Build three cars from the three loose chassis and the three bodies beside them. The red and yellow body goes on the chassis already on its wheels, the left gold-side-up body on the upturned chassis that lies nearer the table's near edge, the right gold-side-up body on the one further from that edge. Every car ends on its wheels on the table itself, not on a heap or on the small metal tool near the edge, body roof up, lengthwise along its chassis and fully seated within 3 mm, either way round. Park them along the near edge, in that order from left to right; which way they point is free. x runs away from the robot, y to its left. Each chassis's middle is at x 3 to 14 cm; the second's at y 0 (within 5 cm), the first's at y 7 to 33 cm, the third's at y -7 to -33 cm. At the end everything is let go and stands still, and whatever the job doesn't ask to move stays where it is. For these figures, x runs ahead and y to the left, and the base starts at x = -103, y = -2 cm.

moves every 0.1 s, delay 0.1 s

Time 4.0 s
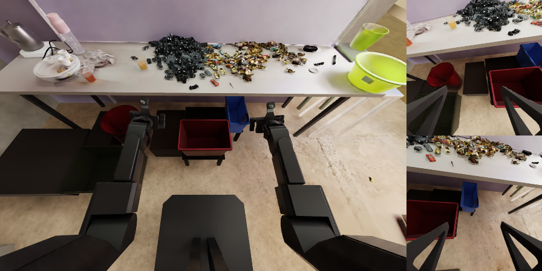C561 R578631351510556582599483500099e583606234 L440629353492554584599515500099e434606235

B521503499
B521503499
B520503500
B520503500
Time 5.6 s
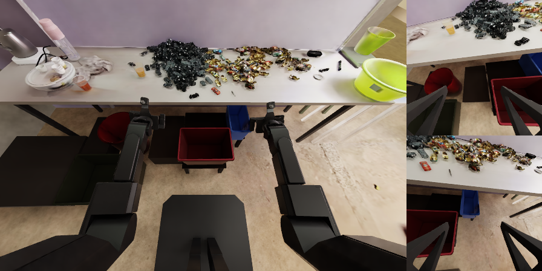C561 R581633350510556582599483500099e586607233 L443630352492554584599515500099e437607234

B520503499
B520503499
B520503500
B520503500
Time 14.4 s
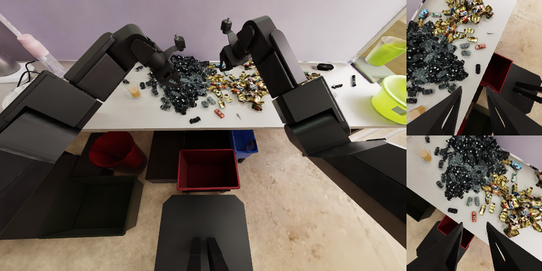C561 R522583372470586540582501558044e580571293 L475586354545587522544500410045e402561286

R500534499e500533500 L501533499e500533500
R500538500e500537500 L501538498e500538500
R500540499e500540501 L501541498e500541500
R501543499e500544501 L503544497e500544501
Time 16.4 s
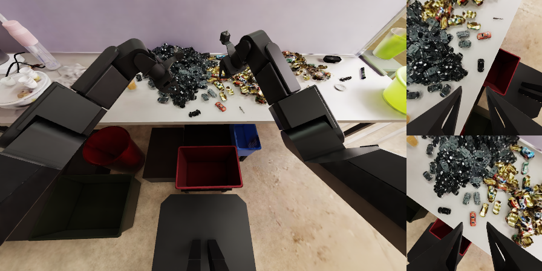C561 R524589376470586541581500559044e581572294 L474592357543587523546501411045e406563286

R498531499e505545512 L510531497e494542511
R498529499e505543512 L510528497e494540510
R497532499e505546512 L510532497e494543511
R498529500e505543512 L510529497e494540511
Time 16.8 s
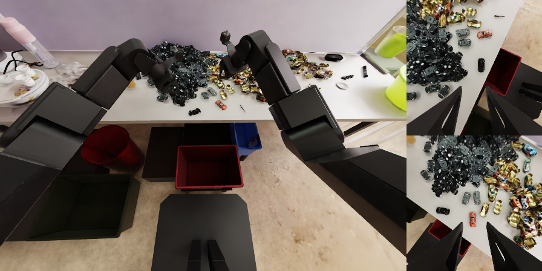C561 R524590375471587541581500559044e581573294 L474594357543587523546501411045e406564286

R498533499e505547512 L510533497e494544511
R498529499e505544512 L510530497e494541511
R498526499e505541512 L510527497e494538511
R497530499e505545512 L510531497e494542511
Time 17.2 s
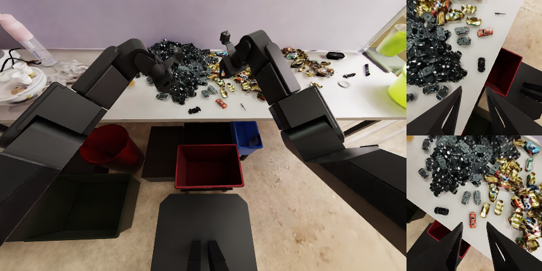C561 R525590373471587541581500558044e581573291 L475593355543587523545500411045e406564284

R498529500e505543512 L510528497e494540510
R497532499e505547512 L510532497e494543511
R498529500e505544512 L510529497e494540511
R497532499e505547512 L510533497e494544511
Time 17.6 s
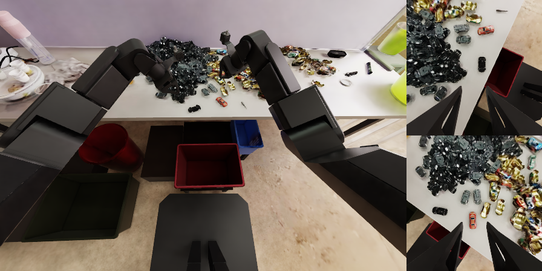C561 R526591374471587541581500559044e583574293 L476594356543587523546501411045e407565285

R497529500e505544512 L510530497e494541511
R498526499e505541512 L510527497e494538511
R498524499e505539512 L510524497e494536511
R498524500e505538512 L510523496e494535510
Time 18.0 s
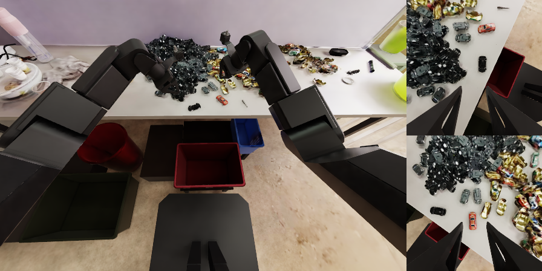C561 R526594376471587540582500558044e582577294 L476598359544587522545500411045e406568289

R497523500e505537511 L509521498e494533510
R498521500e505535511 L508519498e494531510
R498519500e505534510 L508519498e494530509
R497520500e504533510 L509520496501503500500e495530509
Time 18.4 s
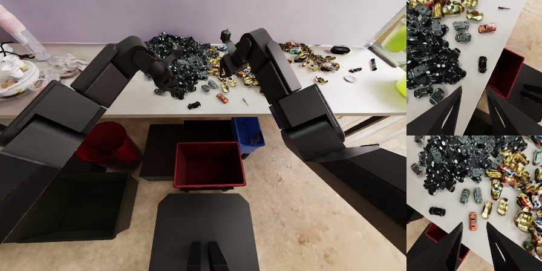C561 R526588370470587540581501558044e583573290 L477591353544587523547499412045e408563282

R498521500e504532509 L508520496501503500500e495529508
R498522499e504531508 L507520497e495528507
R499522499e504530507 L506521497e495527506
R500522500e504529507 L505521497e495527505
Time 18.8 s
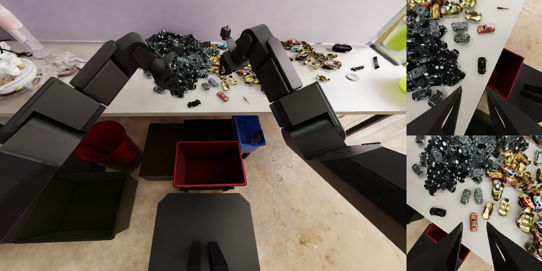C561 R523586373470587540581501559044e581572294 L476589356545587522546499411045e405562286

R501522500e504528506 L504521496e495526504
R500522500e503527505 L502520497e495525503
R500522500e503527504 L502520497e495525502
R500522500e502526504 L502521497e496524502
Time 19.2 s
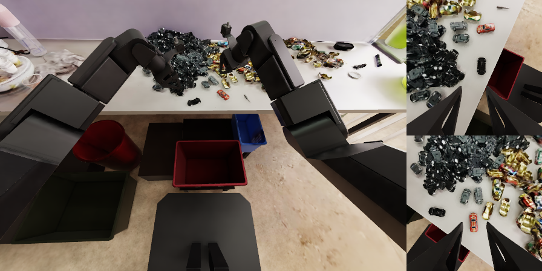C561 R519585377469587540580501560044e579572299 L472589359545587523547499412045e402562288

R500522499e502525503 L503521496e497524502
R500522499e502524502 L503521496e497523501
R500521500e501522502 L503520497e498522501
R500520500e500521501 L503519497e499520500
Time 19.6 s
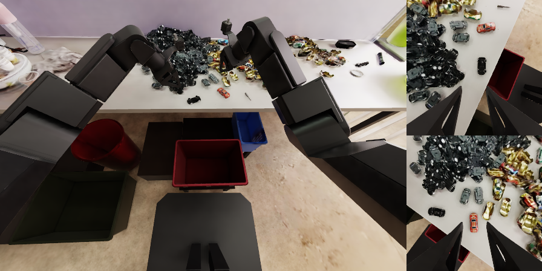C560 R525581375470586540581501559044e584569296 L478585357545587522546499411045e406559288

R501519500e500519500 L502518496e499519499
R500517499e499517500 L502515496e499516499
R500514499e499514500 L502512496e499513499
R500509499e500510501 L503510496
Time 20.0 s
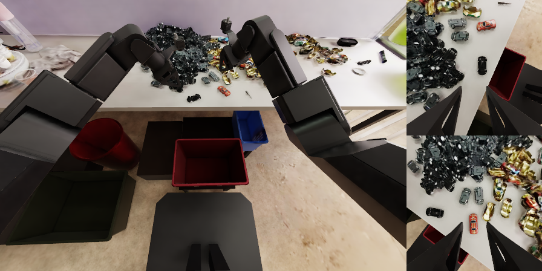C561 R524581374470586541581500559044e584568295 L477585355544587522545500411045e406558287

R501506499e501507502 L504506497
R500505500e500507502 L504504497
R499505500e500507502 L505504497
R500505500e500506502 L504504497
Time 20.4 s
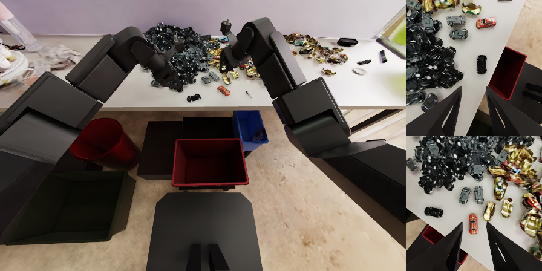C561 R527585376470586540581500559044e586572298 L480589358544587522545500411045e409562290

R500505500e501506502 L503503498
R500503500e501506503 L502502498
Re501505503 L502500499
Re501505503 L503500499
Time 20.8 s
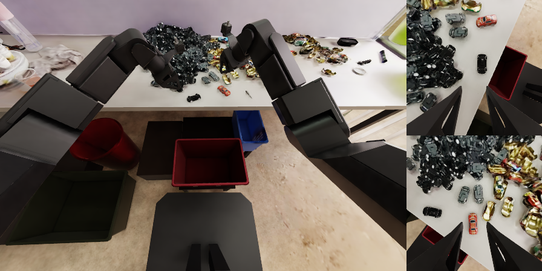C561 R528586377470587540581501559044e586572297 L480590358544587522545499411045e409563289

Re501505503 L503500499
Re501504503 L502500499
Re502504503 L503500499
Re502504503
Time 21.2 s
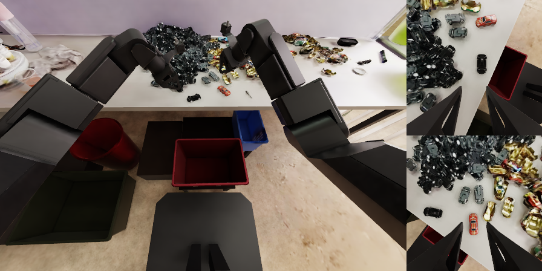C561 R527586376470587540581501559044e586573297 L480590358544587522545500411045e409563289

Re502504503
Re502504503
Re502504503
R498501498500496499510 L486500500
R496502497500493500510 L471501499
R497501498500494500505 L464502501
R497501498500491500500e514483507 L452503502499496502500e470478487
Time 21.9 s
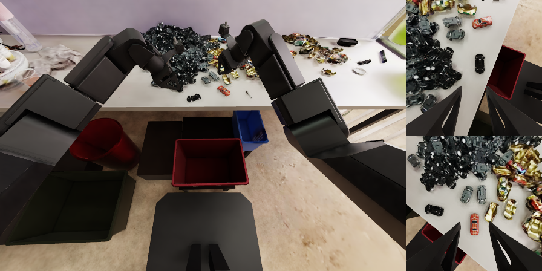C561 R526587375468587538577500564053e587571298 L477589357545586522541501409045e406561287

R494501497500487500500e517478509 L451503502499496501500e469475487
R505502500501490495500 L452504503499496504500
R500502499500488498500 L470501505499496502500
R493504495500483498500 L487500504
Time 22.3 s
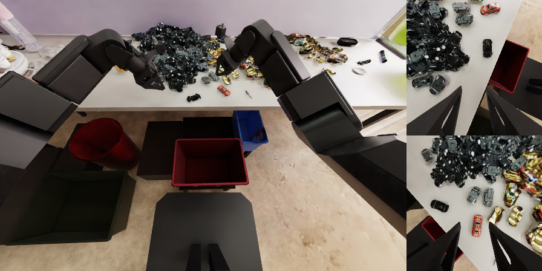C561 R522587373459586531562502578053e590566300 L465590356545586523544501410045e399556284

R495503496500483498500e508476511 L491499503
R495501497500484499500e507473512 L491499503e493486501
R501504499501484496500 L491499503e493484502
R498505497499484498500 L486500503499498503500
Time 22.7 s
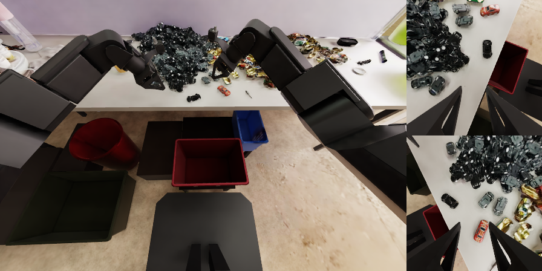C561 R517587371452586520539500592053e590559304 L465589357545586523543501410045e398555284

R496506497499484498500 L491502501
R492503497499483499500 L498502500
R489502496499483499500e487475515
R490502497500484498500e485474515
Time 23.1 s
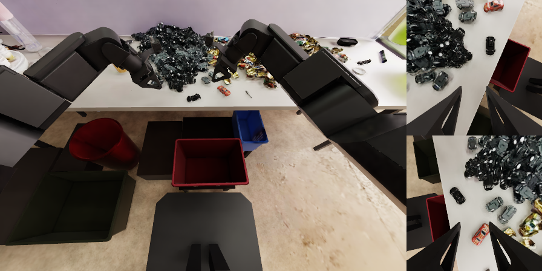C561 R514589368448585507514501599053e587553308 L463590357544587522545500411045e397553284

R495504497500484497500
R492503497499483499500 Le498493502
R491504497499483498500 Le498492502
R492503499500485498500
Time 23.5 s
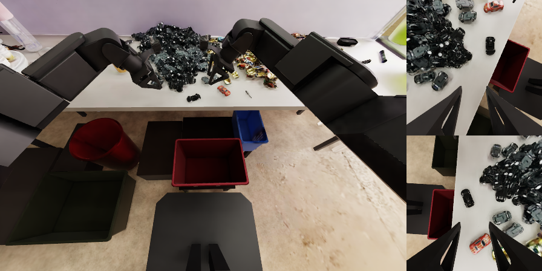C561 R510590365449586493486500599053e579545313 L462589357544587523545501411045e396551284

R493502499500485499500
R492501498499485500500 L503501499
R486498499498489503500e470456510 L502501500
R496502501503489495500 L502501500
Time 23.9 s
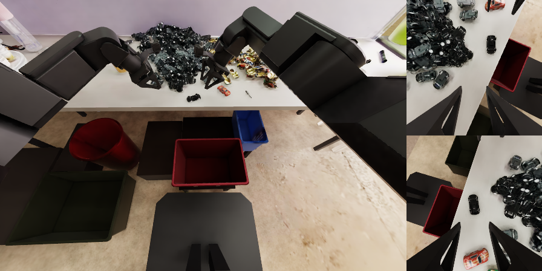C561 R506592363450585481464500593053e567536316 L462590357544587523545501411045e396551284

R495510497501493496500
R496516495500496496500
R498513498
R501509499
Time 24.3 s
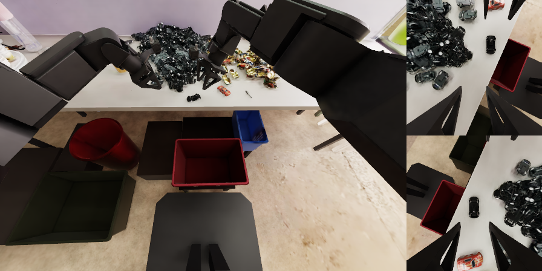C561 R503595362453586479458499591053e560529318 L462590357544587522545500411045e396550284

R502509499e495495500
R500509499e494494500
R507511500501498496500
R502505502
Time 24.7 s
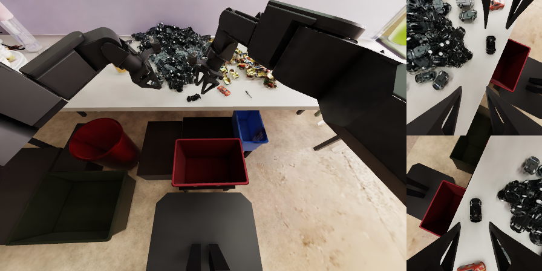C561 R502599361452585477458501591053e558529318 L462590357544587522545500411045e396550284

R501505501502500497500 Le498496501
R499503501 Le498496501
R497498500e498496500 L497501500
L496502499
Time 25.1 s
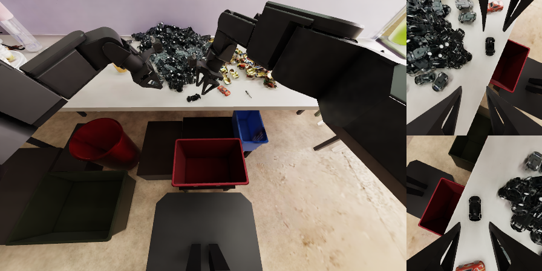C561 R501600361453586479458500591053e557529317 L463589357545587522544500410045e396549285

R505501501 L497502500
R504499502 L498502500
R503499502
R501498502
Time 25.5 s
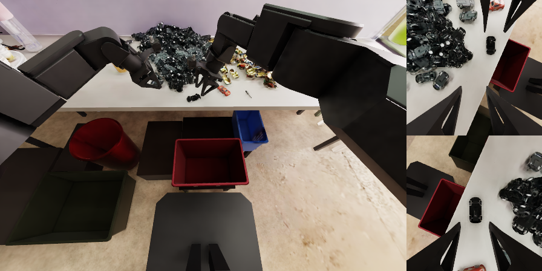C561 R502601361454586478458500591053e557529318 L462589357544587523545500411045e396549284

hold
hold
hold
hold
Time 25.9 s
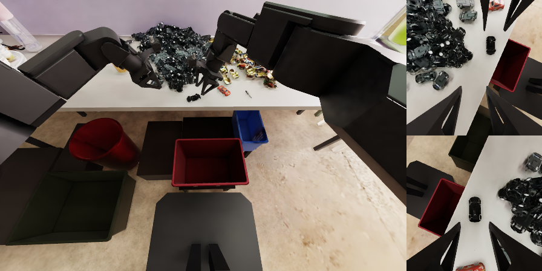C561 R502600361455587479458500591053e557528318 L462589357544587522545500411045e396549284

hold
R499502499
R497504499
R495507498499499501500
R494510497
R495512497
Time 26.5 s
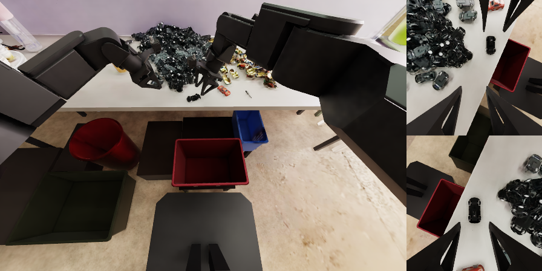C561 R501601361455587479457500590053e555528317 L462590357544587522545500411045e396549284

R494511497
R497511497
R497512496
R497511497
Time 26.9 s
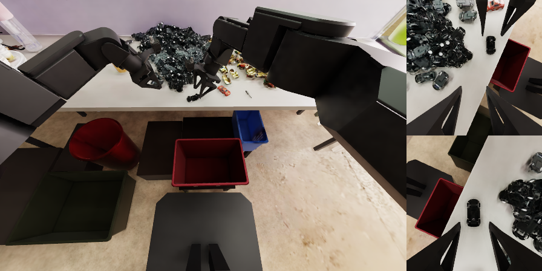C561 R499603361454586479457499590053e553529317 L462590357544587522545500411045e396549284

R497511497
R497512496
R497512496e492501499
R497510496e492500499
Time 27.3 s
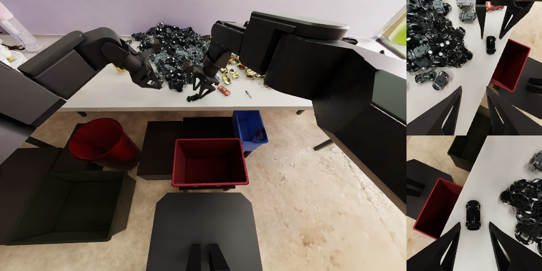C561 R498606361454586479457499590053e552530317 L462590357544587522545500411045e396549284

R502507498
R500504500
R500503500
R500503500
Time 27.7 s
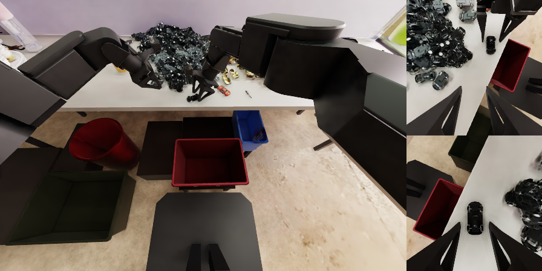C561 R498608360454586478457500590053e550530317 L462590357544587522545500411045e396549284

R499502499
R499502499
R498500500
R498500500
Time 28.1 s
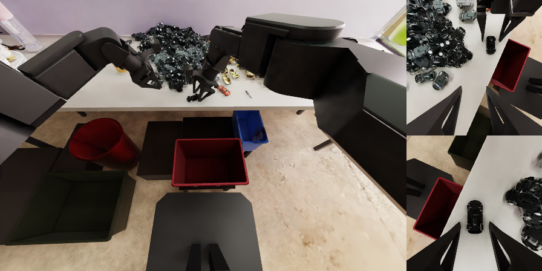C561 R498608360454586478457500590053e550530317 L462590357544587522545500411045e396549284

hold
hold
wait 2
R501501500500500500495
R501501500500501500495
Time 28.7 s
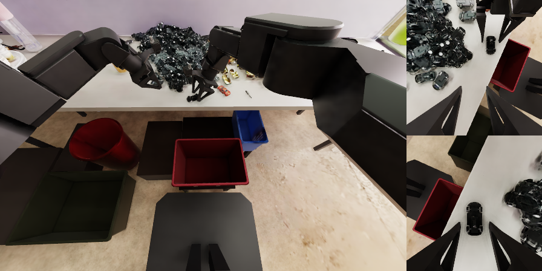C561 R498608360454586478457500590052e549530317 L462590357544587522545500411045e396549284

R501500500500501501493
R498499499499500503493
R499500499500500501493
R502502501501500498493
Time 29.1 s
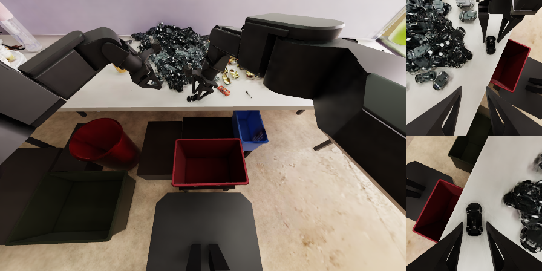C561 R499608360457588480457500590041e550530317 L462590357544587522545500411045e396549284

R497499498499500502493
R500501500500500500493
R500501500500500500493
R500501500500500500493
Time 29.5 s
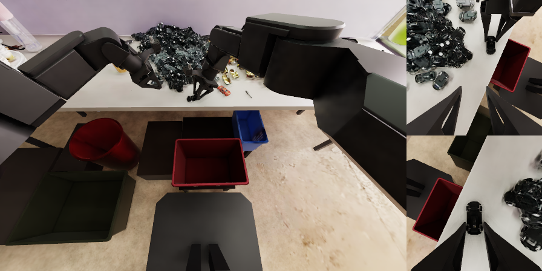C561 R498608360455587479457500590030e550530317 L462590357544587522545500411045e396549284

R500501500500500500493
R500501500500500500495
R499501500500500500495
R500499499500500500507 L485501499
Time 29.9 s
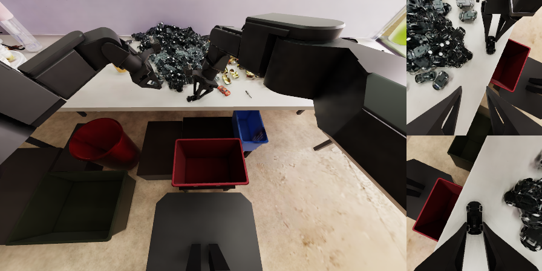C561 R498608360455587479457500590029e550530317 L462590357544587522545500411045e395549284

R500496500 L470500499
R501495500 L457501501
R501496501 L471501504
R499491501 L475500503
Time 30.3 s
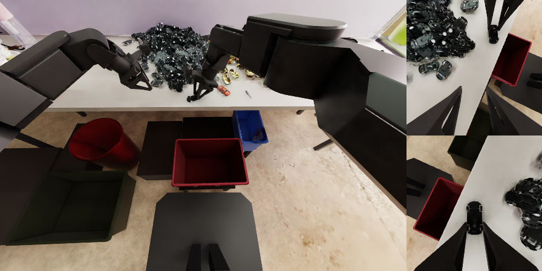C561 R498607360455587479457500590029e552530317 L450591356543588522545501411045e391546280

R499486501500502501500 L474498501
R499483502 L460499503
R498482502500506502500e521498501 L469498505500497499500
R495483502501511500500 L488496506501497499500
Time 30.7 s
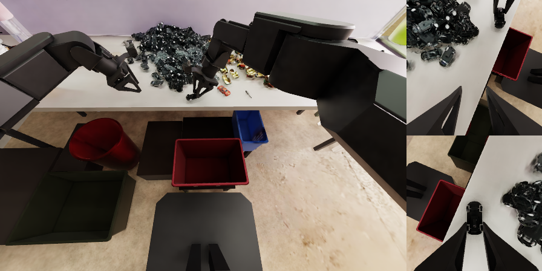C561 R496602359453586480463502593029e557531317 L439592355543588521544500410045e389545278

R496491501501513499500 L502494505
R492496496499516503500 L503494504
R492504492499515500500 L503495503
R488500489499514501500 L503494503
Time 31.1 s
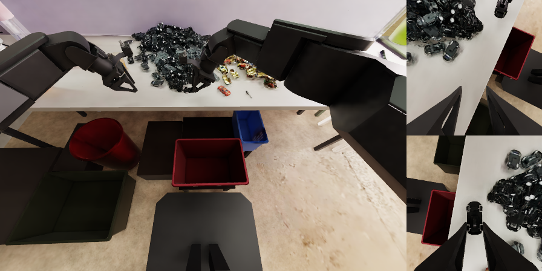C561 R495600361452587494488501599029e568535316 L439592356543588521545500411045e388544277

R486496491501515502500 L503496502
R486496489500515502500 L503498502
R487497489499515502500 L503499501
R486497490500515501500
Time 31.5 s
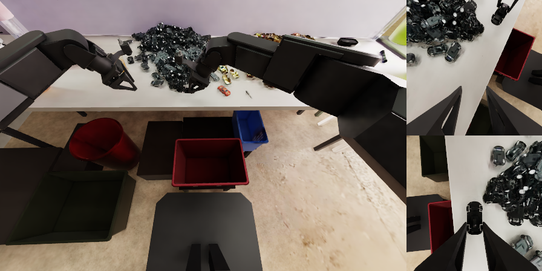C561 R491599361452587508516500599029e575541314 L439591356543587522545500411045e388544277

R486496490500515501500
R486497491500515502500
R487498492500516502500
R487498492500516501500
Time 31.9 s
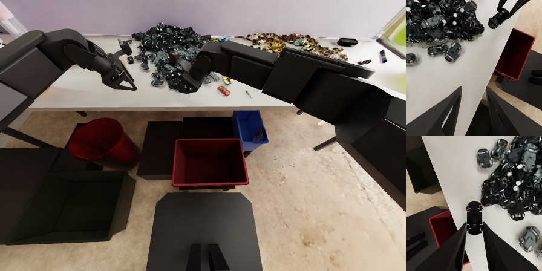C561 R487598360455587519539501592029e577545313 L439591356543587522545500411045e388544277

R486499491500514501500
R484500491500512501500
R484505491500508501500
R486510493501505501500e488518496
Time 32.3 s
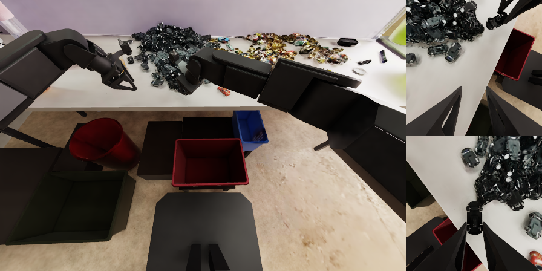C561 R485600358461587529561501579029e575551312 L439591356543587522545500411045e388544277

R492508496e493514496
R494508495
R496506499
R496507500
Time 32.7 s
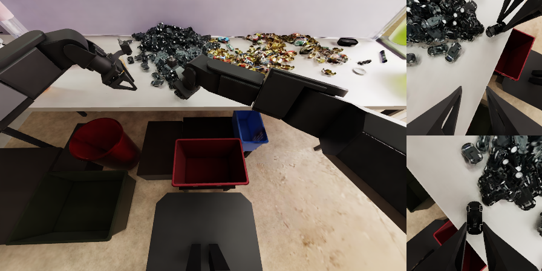C561 R483603357461587531563500578029e573555311 L439591356544587522545500411045e388544277

R497509500
R497510499
R498510500
R497510499
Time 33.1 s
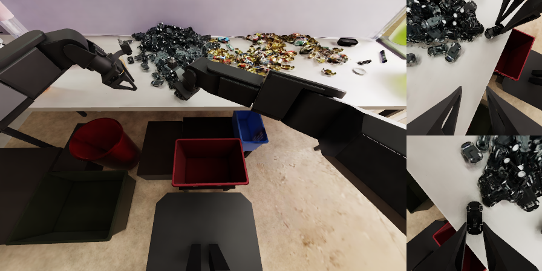C561 R483605358460586531563501578029e573556310 L439590356544587522545500411045e388544277

R497508499
R497505499
R497503499
R497502499
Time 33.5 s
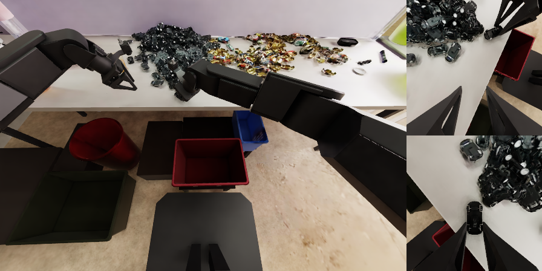C561 R483606358460587531563501578029e572556310 L439590356544587522545500411045e388544277

R497502499
R497502499
R498502499
R499503500
R500502500
hold
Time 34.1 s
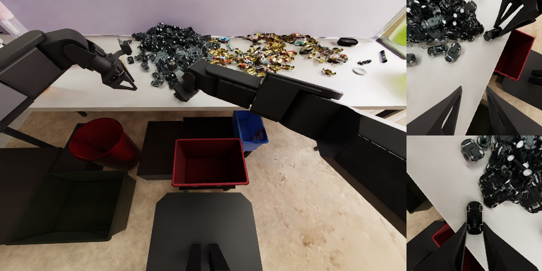C561 R483607358461587531563501578029e572556310 L439590356544587522545500411045e388544277

hold
hold
R500500500500500500518
R500500500500501500518
R499500500500500500511
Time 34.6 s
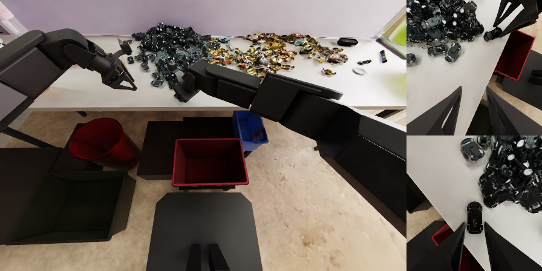C561 R483607358461587531563501577045e572556310 L439590356544587522545500411045e388544277

hold
hold
hold
R501499500
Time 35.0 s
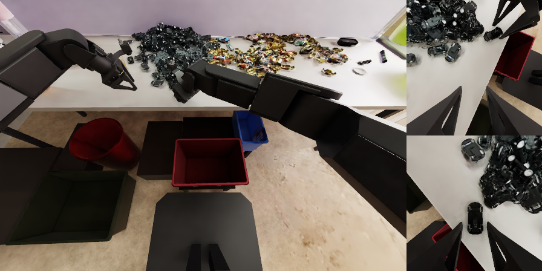C561 R482607358461587531563501578046e572556310 L439590356544587522545500411045e388544277

R501496500
R501490500
R500483500
R507476503501501501500
R513474505500502502500
